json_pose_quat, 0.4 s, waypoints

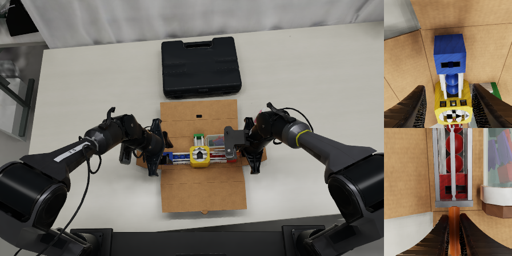R 261 -144 57, -1 17 -99, 100 2 0, 9. L 255 83 76, 0 -42 -91, 100 -3 1, 43. Camera -2 1 868, 39 1 -92, -1 -100 -2
{"right": {"position": [0.261, -0.144, 0.057], "rotation": [0.060, -0.698, -0.712, -0.057], "gripper": 0.009}, "left": {"position": [0.255, 0.083, 0.076], "rotation": [0.154, 0.700, 0.681, -0.149], "gripper": 0.043}}

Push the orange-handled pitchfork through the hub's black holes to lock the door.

{"right": {"gripper": 0.000}, "left": {"position": [0.255, 0.086, 0.075], "rotation": [0.150, 0.684, 0.697, -0.154], "gripper": 0.041}}
